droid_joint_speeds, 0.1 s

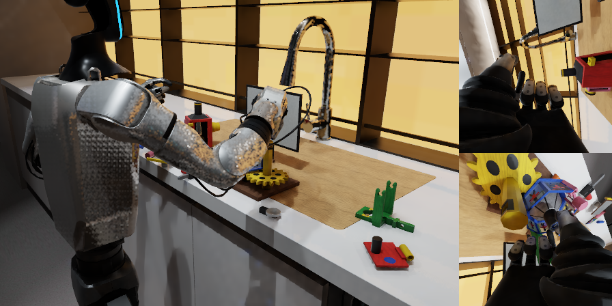R joints -50 -27 14 17 -29 -10 58, 363 -34 103, -24 44 -87, -86 -51 -2, 32, tips -7 -72 142, -6 -119 144, 3 -82 91, 19 -84 92, 32 -91 85. L joints 9 41 15 -18 -29 -7 10, 317 246 205, 61 -71 34, 69 69 21, 25, tips -3 83 138, -2 123 140, 6 89 85, 19 95 84, 32 100 78. Camera -221 -670 378, 60 73 -33, 77 -64 0

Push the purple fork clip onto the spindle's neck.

[-0.18, -0.13, -0.08, 0.14, 0.14, -0.07, 0.15, 0.54, 0.000, 0.000, 0.000, 0.000, 0.000, 0.000, 0.000, 0.000, 0.000, 0.000, 0.000, 0.000, 0.000, 0.000, 0.000, 0.00, 0.00, 0.00, 0.00, 0.00, 0.00, 0.00, 0.67, 0.000, 0.000, 0.000, 0.000, 0.000, 0.000, 0.000, 0.000, 0.000, 0.000, 0.000, 0.000, 0.000, 0.000, 0.000]
